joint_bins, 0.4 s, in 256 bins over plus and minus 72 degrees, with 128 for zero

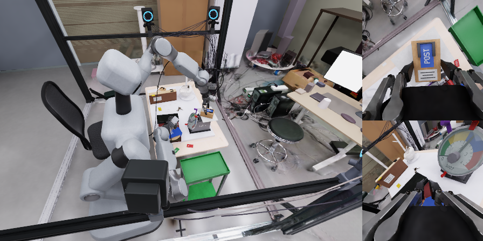R joints -29 72 -53 119 74 -11 50, 311 263 134, 48 74 -47, 60 -67 -44, 16. L joints -76 -75 146 -88 -128 29 26, 559 246 196, 17 -12 -98, -55 -84 1, 64. Camera 126 -650 1070, 17 68 -71, 97 -23 1

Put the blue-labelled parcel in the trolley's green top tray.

128 128 128 128 128 128 128 40 115 121 123 116 111 133 117 58
